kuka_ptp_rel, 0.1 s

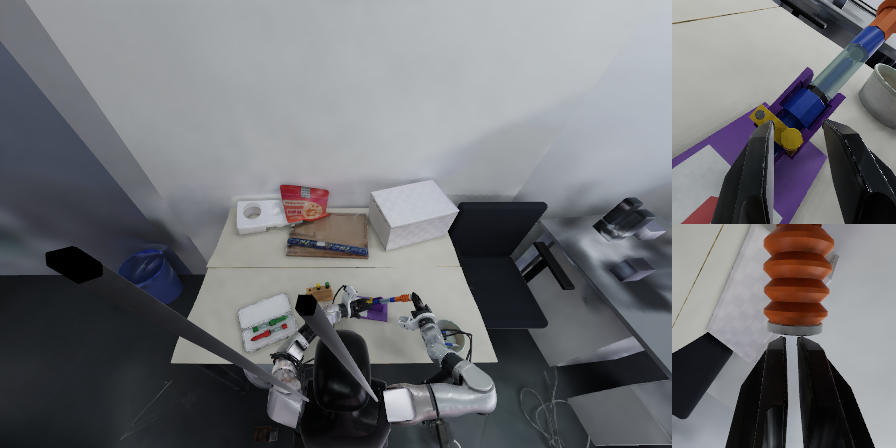R joints -20 -98 41 -23 -26 28 -13, 336 -269 163, 97 10 -23, 13 57 81, 4. L joints -56 16 -42 26 -58 20 -18, 344 -110 83, 37 -90 -23, -78 -43 46, 23. Camera -77 16 1019, 66 0 -75, 1 -100 0

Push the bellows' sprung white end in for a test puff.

R: PTP_REL {A1 -0.73, A2 1.68, A3 0.52, A4 -0.30, A5 -1.72, A6 1.14, A7 1.55}
R: GRIP(2.3)
L: GRIP(22.2)
